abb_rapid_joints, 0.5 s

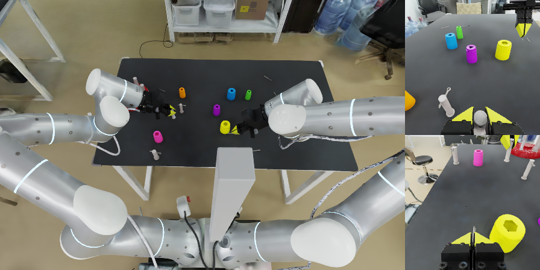R joints 20 -29 -4 132 8 67 -83, 454 -111 71, -7 70 -71, 100 9 0, 2. L joints 24 -26 -9 127 8 71 92, 541 183 95, 16 -69 -70, -98 -19 -3, 13. Camera -85 8 969, 50 3 -87, 4 -100 -1
T_ROB_R: MoveAbsJ [19.8,-28.7,-4.3,131.9,7.7,67.2,-82.6], vmax, fine, tool0;
T_ROB_R: g_MoveTo 1.8;
T_ROB_L: MoveAbsJ [23.7,-26.4,-9.3,127.2,7.6,71.0,91.7], vmax, fine, tool0;
T_ROB_L: g_MoveTo 12.7;

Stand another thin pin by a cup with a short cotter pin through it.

T_ROB_R: MoveAbsJ [20.3,-30.4,-3.8,130.6,7.7,67.5,-82.0], vmax, fine, tool0;
T_ROB_R: g_MoveTo 0.0;
T_ROB_L: MoveAbsJ [18.4,-32.9,-7.1,128.1,10.9,74.8,87.4], vmax, fine, tool0;
T_ROB_L: g_MoveTo 0.0;
